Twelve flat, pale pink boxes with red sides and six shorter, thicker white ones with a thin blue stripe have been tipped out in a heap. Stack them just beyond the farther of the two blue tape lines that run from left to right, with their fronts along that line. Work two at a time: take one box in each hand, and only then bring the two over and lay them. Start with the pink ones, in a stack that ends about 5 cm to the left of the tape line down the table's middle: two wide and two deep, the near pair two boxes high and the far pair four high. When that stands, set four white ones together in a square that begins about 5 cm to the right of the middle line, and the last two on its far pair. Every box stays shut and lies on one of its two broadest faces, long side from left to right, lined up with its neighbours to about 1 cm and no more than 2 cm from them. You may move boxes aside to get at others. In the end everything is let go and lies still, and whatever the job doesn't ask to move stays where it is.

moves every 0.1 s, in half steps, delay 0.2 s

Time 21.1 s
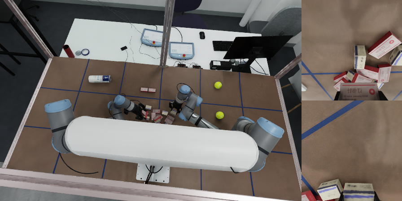C565 R558880399485596476584499445052 L497869388567573487518501598068

hold
R502502504500496500490 L496504502500504504490
R505502510500492500490 L490506503503508508490
R512504523500478500490 L474512505506522519490
R518506536500464502490 L462516506509534531490
R525512548498442502490 L447520508517552548490
R530518557498426504490 L433524509525566564490
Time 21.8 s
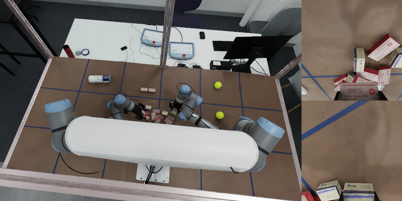C565 R559880400486596475586499448052 L495870388564575486521501598068

R532532559498426504490 L425526510536580573490
R530542557498432504490 L419524511545588580490
R523550544498452502490 L417524513555594581490
R515554531498470502490 L417522511563598580490
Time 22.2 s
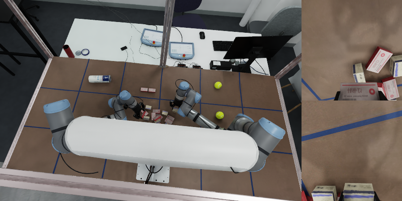C565 R563882406492596472596500473052 L489873390540590482544499590068

R508550519500484500490 L417522511572600573490
R503542510500492500490 L421520512580602568490
R500532504 L423520516586600557490
R496524500 L427522518592600549490
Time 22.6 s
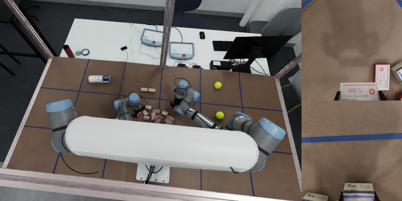C565 R565888411496595470599501488052 L479877392504600499576498565068

R496516498 L430526519596598536490
R496510498 L433530517597596526490
R496506498500500500535 L439536514588586515490
R496504498500500500535 L445542512579574508490
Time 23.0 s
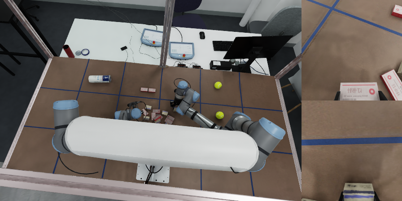C565 R566891411496595470599501489052 L469881395491592538596499527068

R496502498500500500535 L454552507557552504490
R496502498500500500535 L464558502536532502490
R496492500500498500532 L476554499520518500490
R498484504500500500516 L486550497510508499490
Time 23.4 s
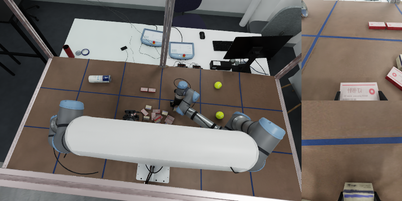C565 R565892411496595470599501489062 L463886397504574567600499495068

R499466510 L492538497
R499448514 L496528498
R497438508500510502500 L498518498
R490434499500518504500 L500512498
